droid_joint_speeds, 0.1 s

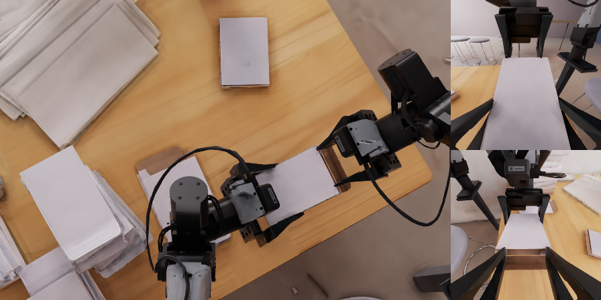R joints 5 93 53 -32 -57 -68, 299 -140 121, 9 85 -52, 99 -11 -1, 62. L joints -32 122 58 34 62 26, 306 -53 79, -12 -97 -23, -99 12 2, 86. Camera 206 120 1264, 17 -11 -98, -52 -86 0

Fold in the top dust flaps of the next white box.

[-0.01, 0.00, -0.01, 0.00, 0.00, -0.01, 0.37, 0.00, 0.00, 0.00, 0.00, 0.00, 0.00, 0.16]
